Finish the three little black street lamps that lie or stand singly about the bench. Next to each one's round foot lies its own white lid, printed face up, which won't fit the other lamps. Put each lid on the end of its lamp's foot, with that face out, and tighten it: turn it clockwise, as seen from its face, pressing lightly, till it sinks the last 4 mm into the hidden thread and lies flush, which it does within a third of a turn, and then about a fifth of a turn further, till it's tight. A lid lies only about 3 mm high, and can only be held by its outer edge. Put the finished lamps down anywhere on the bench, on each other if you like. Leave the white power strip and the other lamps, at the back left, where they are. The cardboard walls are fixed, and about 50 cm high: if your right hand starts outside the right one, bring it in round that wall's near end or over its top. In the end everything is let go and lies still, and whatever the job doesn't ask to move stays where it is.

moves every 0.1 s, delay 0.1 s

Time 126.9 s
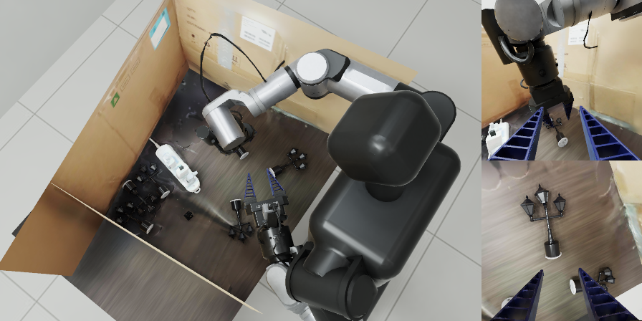C573 R503813360513597519581479554053e547722373 L513773328478491597597503523052e567759208

done
